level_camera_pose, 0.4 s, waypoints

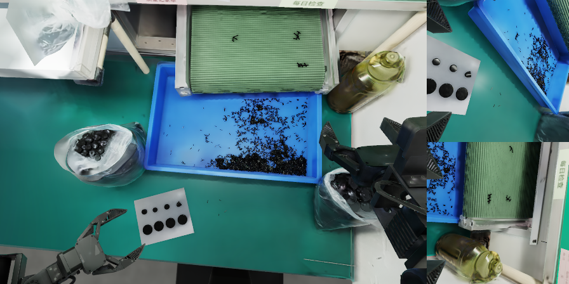R 263 492 140, 5 62 78, 100 -10 2, 103. L -259 673 -108, 65 64 42, 54 0 -84, 102. Camera 791, -7 98 19, 100 7 0
R566623285505562578600490502103 L435668223565564542554500416102

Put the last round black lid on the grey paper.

R566623285503563578600491503103 L432667220564565542555499416102
